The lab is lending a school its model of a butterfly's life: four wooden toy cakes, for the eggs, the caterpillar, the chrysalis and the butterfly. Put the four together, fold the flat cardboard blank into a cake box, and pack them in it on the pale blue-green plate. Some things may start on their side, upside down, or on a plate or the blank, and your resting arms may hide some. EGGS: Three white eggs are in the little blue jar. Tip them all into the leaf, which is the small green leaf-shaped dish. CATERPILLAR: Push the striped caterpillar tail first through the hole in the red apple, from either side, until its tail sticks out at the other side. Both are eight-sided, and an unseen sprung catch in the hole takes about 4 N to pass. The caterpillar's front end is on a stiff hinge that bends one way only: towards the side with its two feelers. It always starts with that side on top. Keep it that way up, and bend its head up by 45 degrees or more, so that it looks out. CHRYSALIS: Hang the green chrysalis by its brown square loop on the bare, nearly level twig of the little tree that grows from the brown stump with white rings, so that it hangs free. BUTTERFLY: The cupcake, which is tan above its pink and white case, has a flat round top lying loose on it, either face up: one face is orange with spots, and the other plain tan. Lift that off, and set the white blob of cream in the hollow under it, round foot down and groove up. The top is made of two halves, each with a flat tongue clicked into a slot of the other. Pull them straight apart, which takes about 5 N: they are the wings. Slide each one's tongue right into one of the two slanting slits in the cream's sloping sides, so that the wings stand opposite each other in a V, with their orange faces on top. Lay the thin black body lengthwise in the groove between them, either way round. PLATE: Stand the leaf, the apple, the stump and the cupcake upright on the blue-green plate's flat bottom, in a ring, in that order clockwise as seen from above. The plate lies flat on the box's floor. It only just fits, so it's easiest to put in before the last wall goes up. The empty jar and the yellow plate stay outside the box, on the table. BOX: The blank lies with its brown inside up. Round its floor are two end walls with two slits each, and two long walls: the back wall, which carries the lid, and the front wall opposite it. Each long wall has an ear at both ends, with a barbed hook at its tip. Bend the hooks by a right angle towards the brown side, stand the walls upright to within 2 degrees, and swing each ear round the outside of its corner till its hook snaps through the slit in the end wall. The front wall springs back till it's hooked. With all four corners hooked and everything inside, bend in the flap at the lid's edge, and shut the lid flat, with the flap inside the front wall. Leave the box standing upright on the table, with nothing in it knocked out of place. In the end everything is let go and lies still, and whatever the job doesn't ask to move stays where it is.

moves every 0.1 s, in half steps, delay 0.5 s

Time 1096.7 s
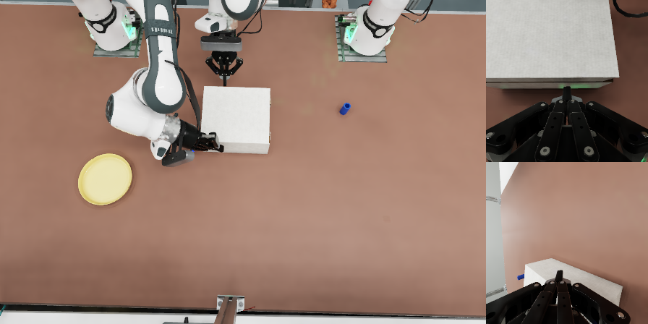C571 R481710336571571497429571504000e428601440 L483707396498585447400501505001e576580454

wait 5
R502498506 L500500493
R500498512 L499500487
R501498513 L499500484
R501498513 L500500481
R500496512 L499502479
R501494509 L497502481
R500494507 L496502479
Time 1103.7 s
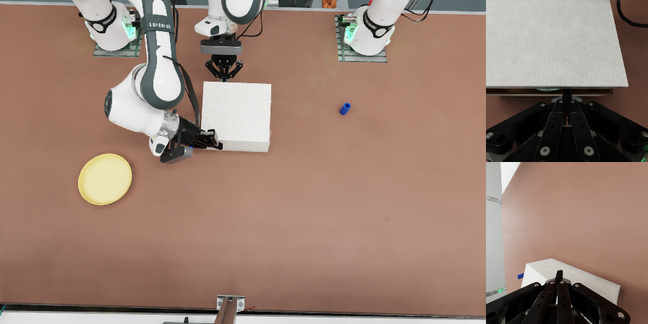C571 R478708336570571496429570503001e427598441 L483708395498585447400500505001e576581453

R428458544501494490500 L517446515
R440462543501494490500 L516450511
R453466571502494484500 L517444508
R468474594501492480500 L519444507
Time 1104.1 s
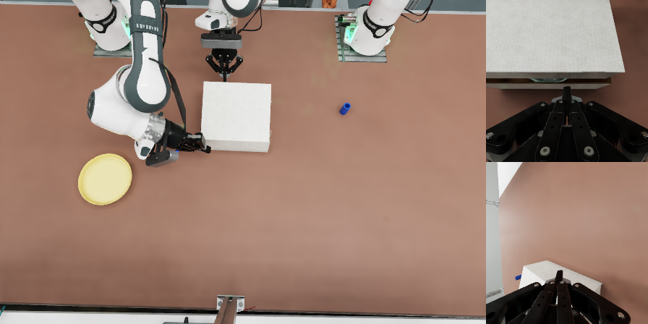C571 R468706334568573495427568504001e426597440 L483705399498585447400500505001e578579455

R479480604501492480500 L517450508
R486484616500492478500 L516464492503506498499
R492484621501492476500 L515478476502506496499
R495482615500492474500 L513488465502506496499
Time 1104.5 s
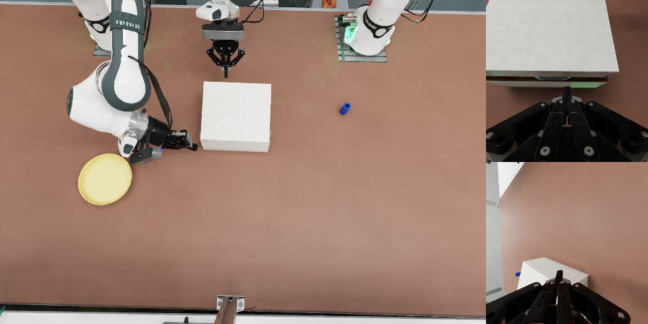C571 R459702336569572496428570504001e422592441 L485698399498584446400499503001e582575456

R497482614499494472500 L510498453502506496499
R496480612498496471500 L506504446502506496499
R498478604498498471500 L501506450503506498499
R497478606499498469500 L498510449504508500499
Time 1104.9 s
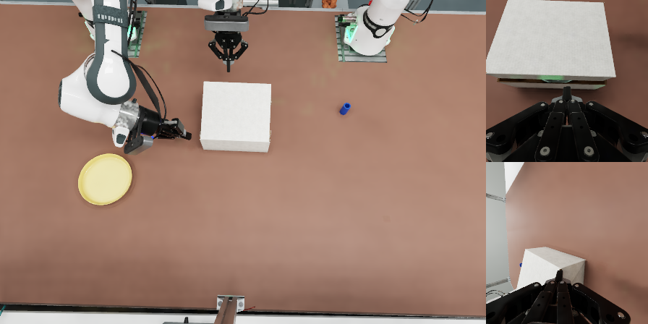C571 R455703350574567500433574501001e417586444 L488691398498584446400499503001e587572455

R497478606499498469500 L494512449503508501499
R499478598498498471500 L492514450503508501499
R498478601498500471500 L487514465503508501499
R499478598497500473500 L484514479502508499499
